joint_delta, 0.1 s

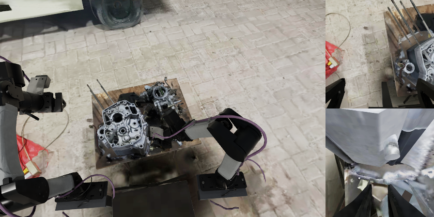R joints 41 99 37 6 -33 -38, 203 -14 31, 0 72 -70, 100 0 -1, 20. L joints 14 74 91 -80 6 11, 271 360 303, 46 1 -89, 2 -100 0, 90. Camera -118 -36 872, 52 -4 -85, -7 -100 0

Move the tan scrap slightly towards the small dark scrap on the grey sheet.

R482503515489482484498
